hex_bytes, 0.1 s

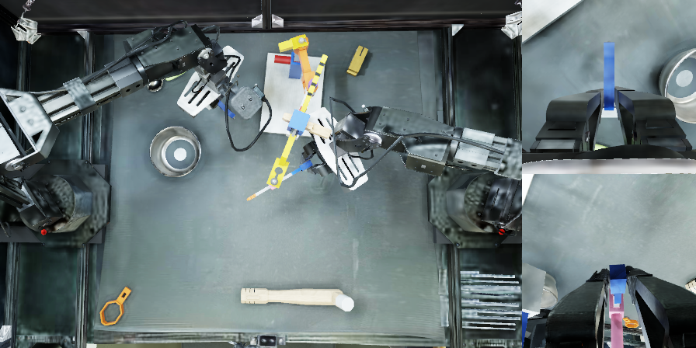R 77 711 76, -34 93 -14, 50 5 -87, 12. L -115 754 219, 0 99 -15, -62 -11 -78, 7. Camera 855, -2 100 8, 100 2 0

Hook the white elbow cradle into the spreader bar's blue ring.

800800800800800800FFF85A7FF7FA7B18D2842FFF
